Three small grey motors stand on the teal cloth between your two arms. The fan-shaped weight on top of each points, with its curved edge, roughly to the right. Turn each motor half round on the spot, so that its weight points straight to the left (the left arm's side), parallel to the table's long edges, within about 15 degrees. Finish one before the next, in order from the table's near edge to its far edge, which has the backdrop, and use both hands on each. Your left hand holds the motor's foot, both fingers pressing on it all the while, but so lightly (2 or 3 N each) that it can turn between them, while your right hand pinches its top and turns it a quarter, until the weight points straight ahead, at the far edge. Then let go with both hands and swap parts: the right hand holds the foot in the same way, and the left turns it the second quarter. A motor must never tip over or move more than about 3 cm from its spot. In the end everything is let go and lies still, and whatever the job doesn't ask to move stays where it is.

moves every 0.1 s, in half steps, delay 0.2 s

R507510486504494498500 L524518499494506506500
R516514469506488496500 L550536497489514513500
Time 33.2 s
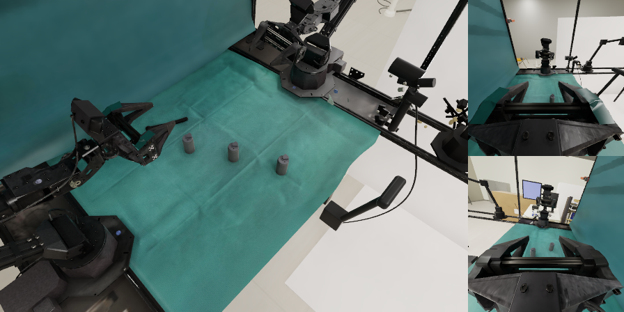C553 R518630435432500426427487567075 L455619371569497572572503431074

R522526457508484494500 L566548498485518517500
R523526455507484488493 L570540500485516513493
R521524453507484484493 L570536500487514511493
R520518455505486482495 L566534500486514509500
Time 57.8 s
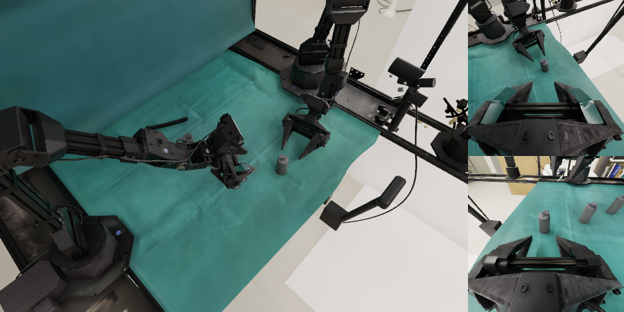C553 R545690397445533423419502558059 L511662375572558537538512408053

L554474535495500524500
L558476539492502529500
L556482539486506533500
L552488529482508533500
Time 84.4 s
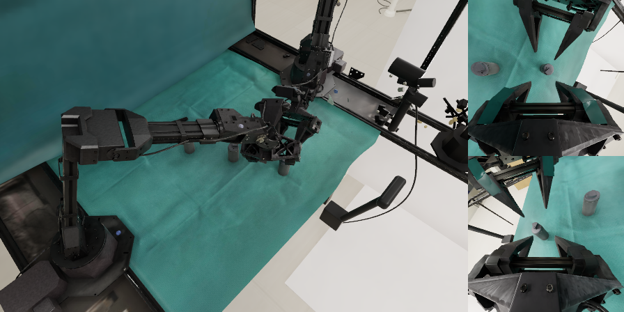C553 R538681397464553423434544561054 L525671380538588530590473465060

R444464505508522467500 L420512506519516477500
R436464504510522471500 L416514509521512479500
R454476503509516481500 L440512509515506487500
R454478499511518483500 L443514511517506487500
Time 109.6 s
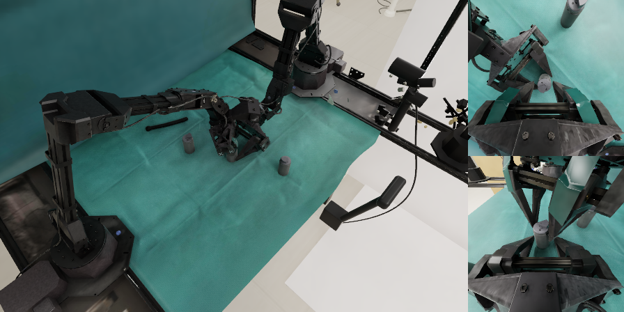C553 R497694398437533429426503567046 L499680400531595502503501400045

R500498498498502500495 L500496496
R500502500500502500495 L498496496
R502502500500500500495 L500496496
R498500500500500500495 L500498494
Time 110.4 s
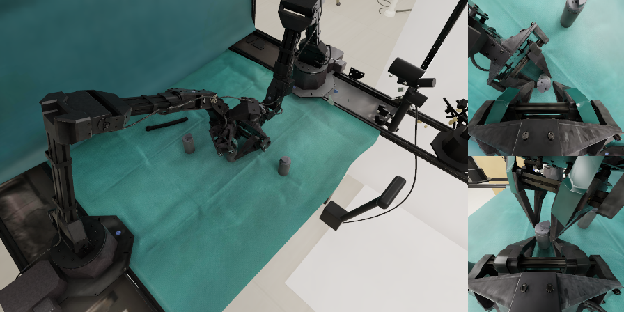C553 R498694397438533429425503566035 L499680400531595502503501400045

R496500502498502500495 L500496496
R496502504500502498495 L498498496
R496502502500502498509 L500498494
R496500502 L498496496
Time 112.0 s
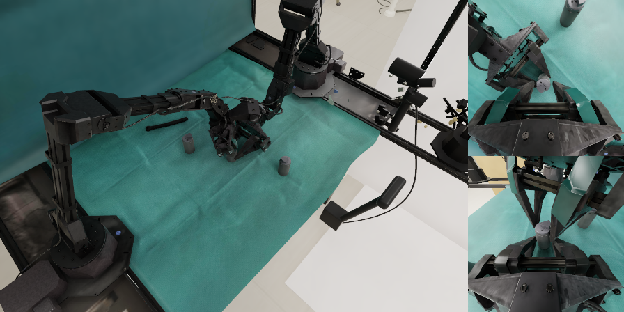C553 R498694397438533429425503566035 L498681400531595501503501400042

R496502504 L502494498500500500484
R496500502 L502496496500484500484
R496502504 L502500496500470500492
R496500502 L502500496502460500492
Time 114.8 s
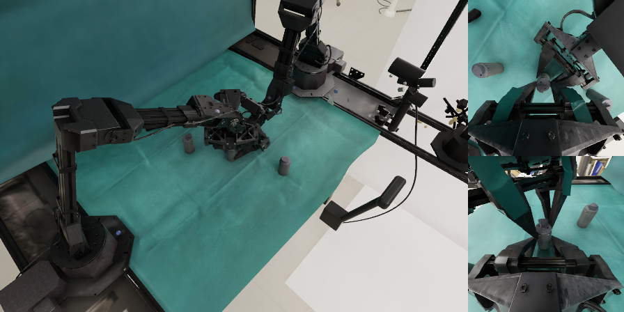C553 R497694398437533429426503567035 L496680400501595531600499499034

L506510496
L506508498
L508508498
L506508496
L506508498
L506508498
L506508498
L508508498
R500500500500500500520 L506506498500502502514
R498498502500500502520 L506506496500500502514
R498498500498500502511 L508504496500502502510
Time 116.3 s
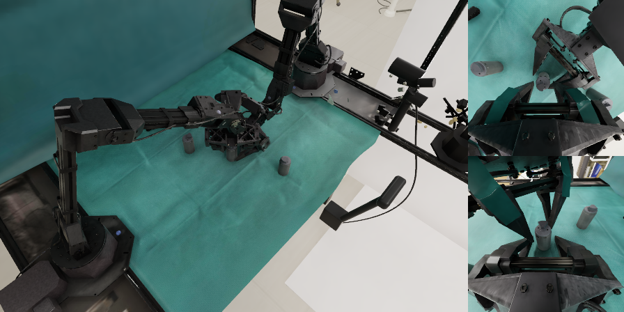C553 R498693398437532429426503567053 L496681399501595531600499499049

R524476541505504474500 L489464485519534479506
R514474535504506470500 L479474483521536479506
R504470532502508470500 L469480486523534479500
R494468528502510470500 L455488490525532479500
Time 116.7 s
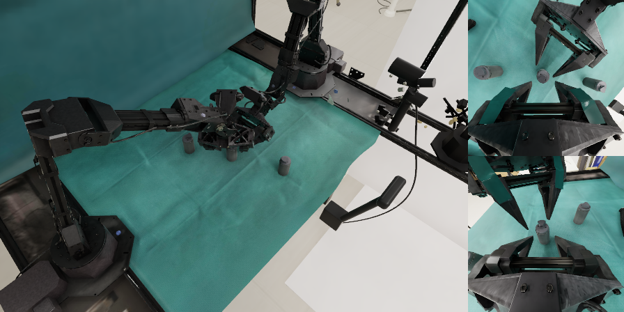C553 R501687404440540431429513569053 L494675395520590538597488478058

R483466527504512470500 L445494489527532480500
R467464520506516472500 L431502490527528482500
R453458513507518474500 L423510492529524482500
R462468508505514480500 L442512495521516489500
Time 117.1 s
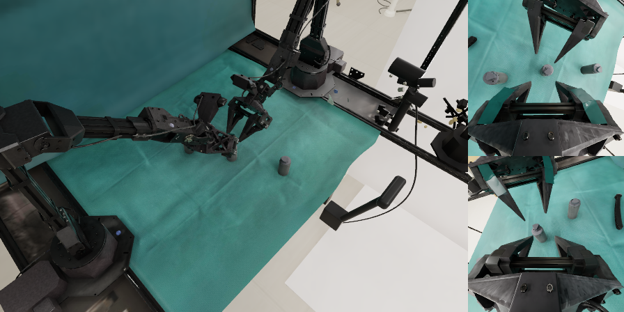C553 R499680408444552436439525575053 L485673392540580545588480457059

R460476504507514482500 L442516497520512491500
R452476501511516479500 L434522496522512493500
R450474499509516481500 L436522498522510495500
R446482499513520479500 L432526500522506495500
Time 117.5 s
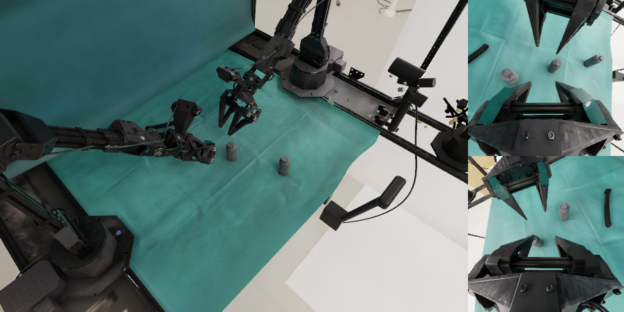C553 R491675408445562444451530582053 L474675391550569552582480447059

R444488495515522475500 L428532500522504495500
R454496497515516481500 L442528501516502495500
R452498497517518481500 L444532501516500497500
R452502495519522479500 L444542497516502501500
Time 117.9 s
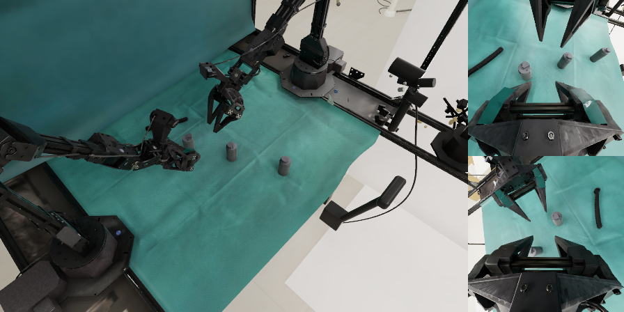C553 R482671407448572455466530589053 L462677392554559560580484443059

R462502494515516485500 L458534498512502501500
R466508496517518485500 L464534502512500499500
R466508494519520483500 L468540500512502501500
R474508495517516487500 L472534500510502501500
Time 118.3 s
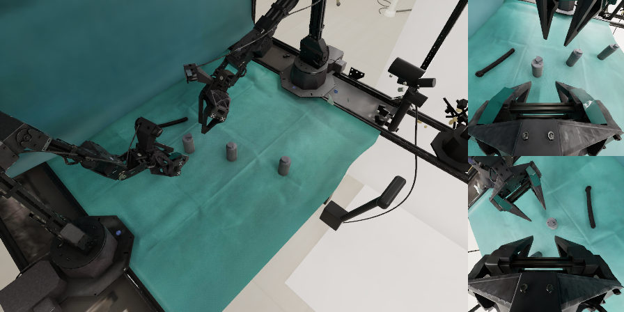C553 R475671406451581468480525595053 L454681392556551565579490440059

R480508493517516487500 L480532501510502499500
R481508491519518487500 L486530499512504499500
R487510489519516489500 L490530497510504499500
R491508490516514491500 L492528496508504502500
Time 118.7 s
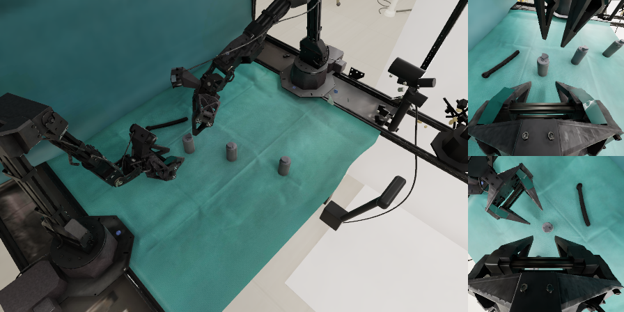C553 R470672406456588483495516599053 L451684394557543570578496438059

R492512494516512493500 L496528498506504502500
R492510494516512493500 L500526498506504502500
R494512494516512493500 L500526498506504500500
R496506494512508495500 L500518500506504500500
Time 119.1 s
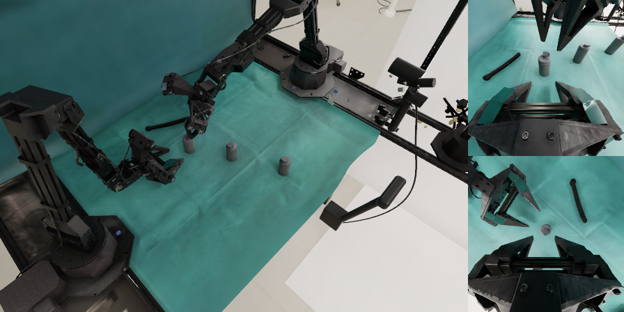C553 R467675405460592495506508600053 L451686394559538571577500436060

R498500494506502500500 L500516500
R500496494 L498512498
L498514496
R502496496 L498512498
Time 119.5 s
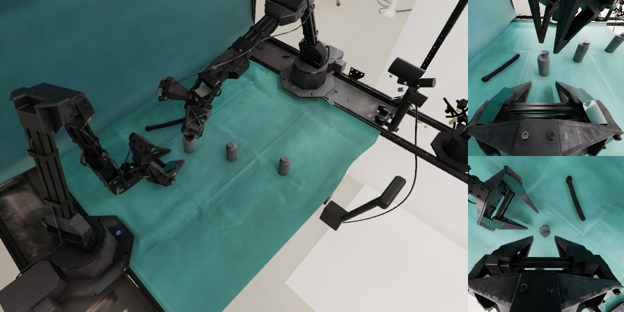C553 R467676405462593501510503599053 L451687395560535572576502435060

R504498494 L498512496
R502498494 L498512496
R502498496 L498512496
R502498496 L498512496
R502496496 L498512496
R504498496 L498510496
R502496496 L498512496
R502496494 L498510496
R502498496 L498512496
R502496496 L498512498
R502496494 L496514496
R502498496 L498514494
R504498494 L498512496
R502498496 L498510496
R504498494 L498512496
R496504498 L513516509
R488510503502500502500 L527524523
R484518505 L536524530496502502500
R484520505504502502500 L538524526494502502500
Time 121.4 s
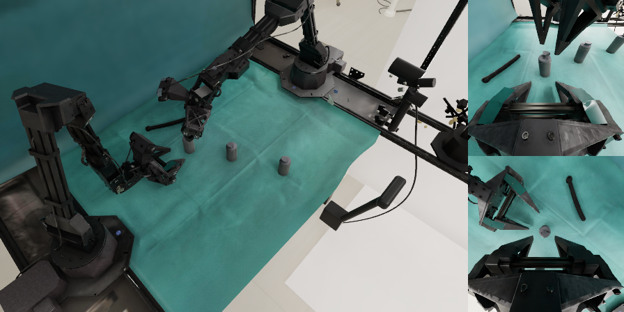C553 R466677405462593501510503599053 L452688398559535573577502436060

R484514507 L527520523494500502500
R486510505 L521516521
R486510503 L519516515498500500500
R488510501 L517516511
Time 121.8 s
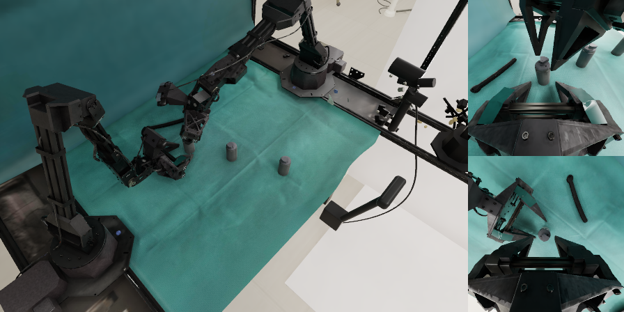C553 R465681405462593502511502599053 L458689403560536572576503435060

R488508501502502502500 L515516509498502500500
R490506503 L515512509500502500500
R492504502 L513512509
R494502504502500502495 L510512503500502500495
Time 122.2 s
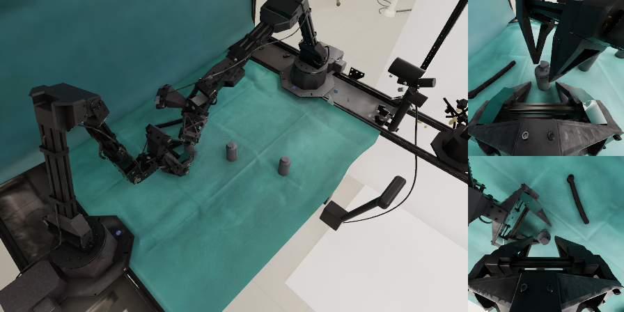C553 R464683405462593503512502599053 L460690406559535573577503436060

R492496502502500502495 L504514500498502500495
R494496504502500502495 L504514494496502500495
R496498502502500502495 L504512496498502500495
R496498504 L504514494
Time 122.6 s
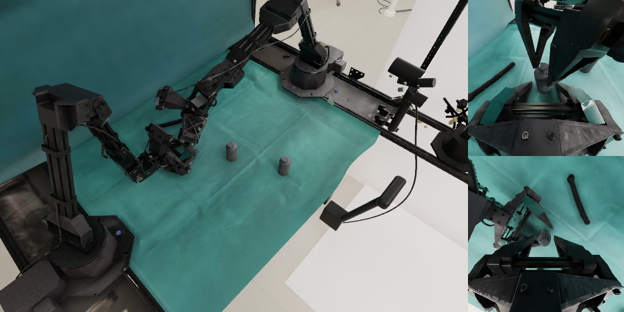C553 R463684405462592503512502599048 L461690406560534573577503436055

L502512496
R496496502 L502512496
L502512496
R498496502 L504512496
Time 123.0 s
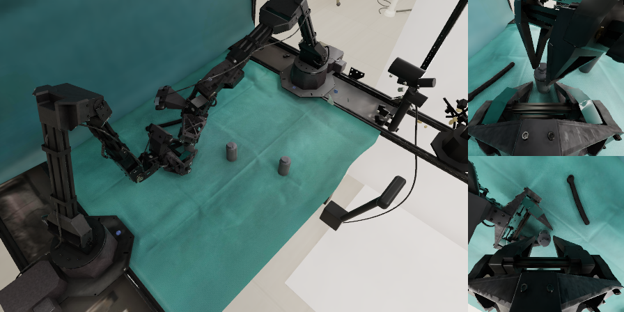C553 R463684405461592503512502599045 L461690406560534572576503436051

R500500502 L500508496498502500495
R504500502500500498500 L498502498500500500495
R504498500 L496502498500500500495
R504502502 L498502498498500500495
L498502498498500500495
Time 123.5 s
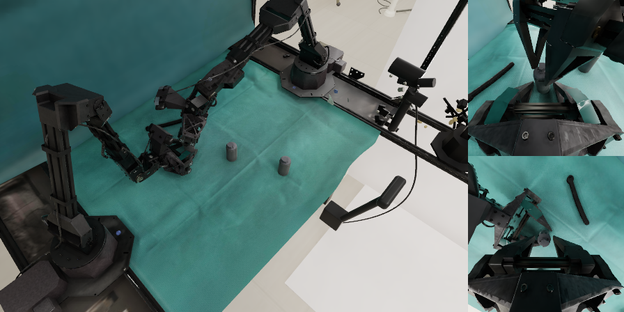C553 R463684405462592503512502599045 L461690406560534572576503435046

L498502498500500500495
L496504496500500500495
L494506498498498498495
R504502502 L496506496498500498495
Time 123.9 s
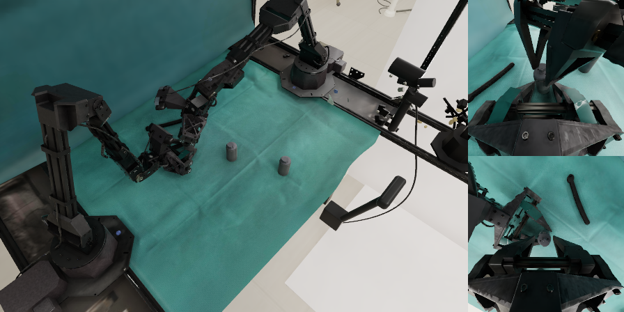C553 R463684405462592503512502599045 L461690406560534572576503435039

L498508496498500500495
L496506498498500500495
L498508496498500500495
L498508494498500500495
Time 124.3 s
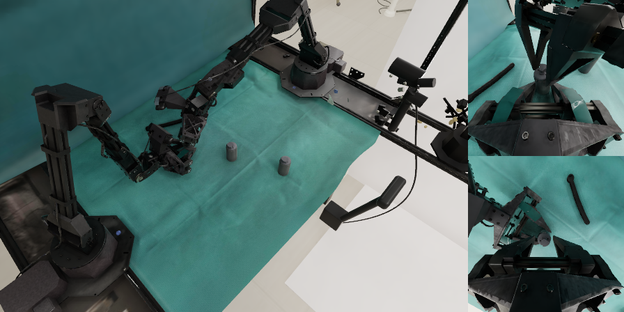C553 R463684405462592503512502599045 L461690406560534572576503435033

L498506496498500500495
L498506496498500500509
L498506496
R500496498 L498508496
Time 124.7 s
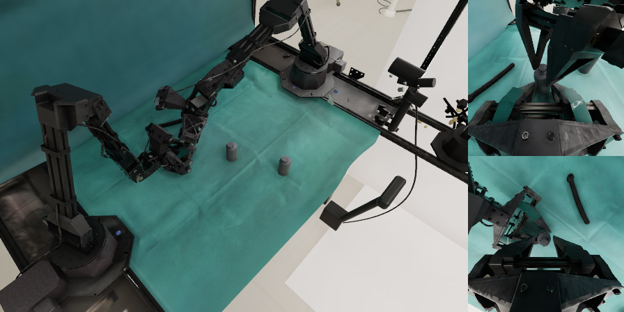C553 R463684405462592503512501599045 L461690406560534572576503435033

L498508496
L498506496
L498506496
L498508496
L496506498
L498506496
L498506496
L498506496
L498508496
L498506496
R500498500500500500492 L498506496
R498498500500500502492 L498508496
R500496498500500502484 L498508494
R500498500500500500484 L498506496
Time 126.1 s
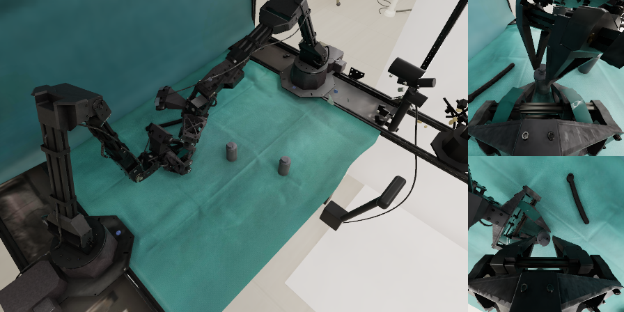C553 R463684406462593504512501599038 L461690406560534572576503435033

R500496500500484500484 L496508496
R498494506500468500492 L498508494
R498496506498460500492 L498506496
R500498504498460500492 L498508496
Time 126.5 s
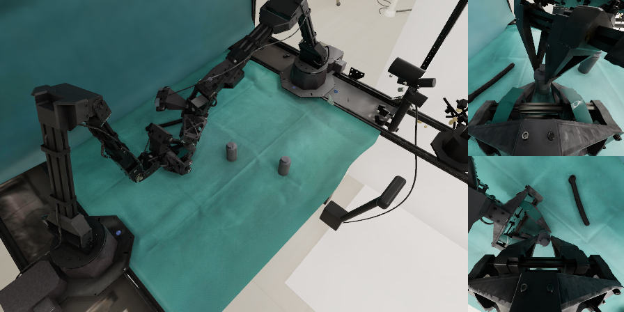C553 R463684405462592500502500600034 L461689406560534572576503435034

R498498506498460500490 L498506496
R500500504498460500490 L498508494
R500500504498460500490 L498508496
R498500506498460500490 L498506496
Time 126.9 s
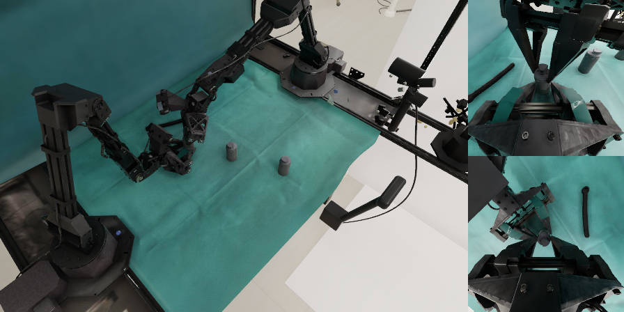C553 R464684406463592490474500597034 L461689406560534572576503435034

R498502506498460498490 L498508496
R498500506498460498490 L498508496
R498502508500462498490 L498508494
R498500506498462498490 L498506496
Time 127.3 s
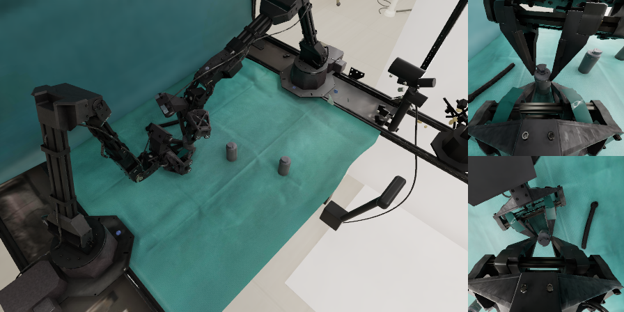C553 R464684406468592480448500585034 L461689406560534572576503435034

R498506506498462498490 L498508496
R498508502500462496490 L500508494
R498508502500462496490 L500506496
R496510504500462496490 L500508494
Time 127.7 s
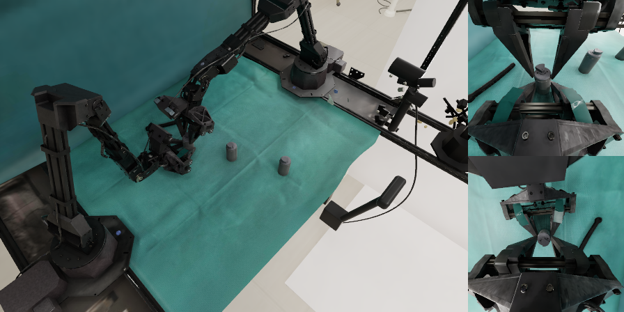C553 R464684407474592472426500568034 L461689407560534573576503436034

R496506502498460498490 L502508494
R496508502498462496490 L502506494
R496508502498462496490 L500508494
R494506502498462496490 L500508494
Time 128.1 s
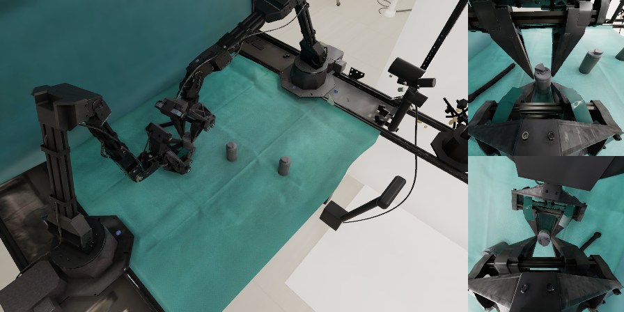C553 R464684408483593467411499545034 L460689407560534573577503436034

R494506502498460498490 L502508494
R496508502498460496490 L500508494
R496508502498460496490 L500508494
R498508502498462496490 L500508494
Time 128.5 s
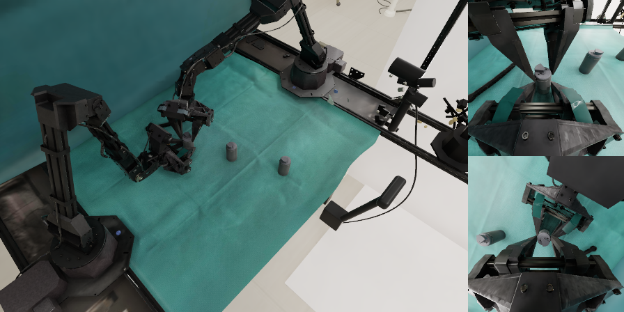C553 R464684408493593464402499518034 L460689407560534573577503436034

R494506504500462496490 L500508494
R496506502500460496490 L500508494
R498506502500460496490 L500506494
R496504504498460496490 L502508494
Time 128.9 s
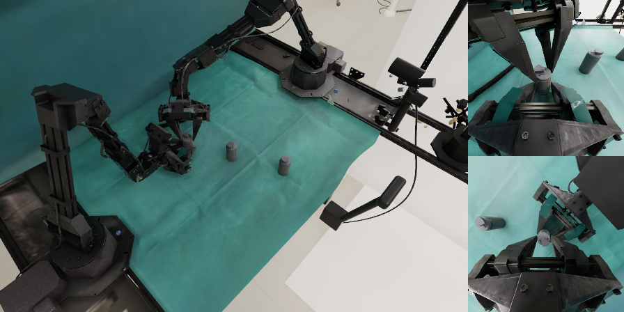C553 R463684409503593464400500491034 L460689407560534573577502436034

R496506504498476496490 L504508494
R496506502498492496490 L502508492
R496506502 L502508492
R498506502 L502508492
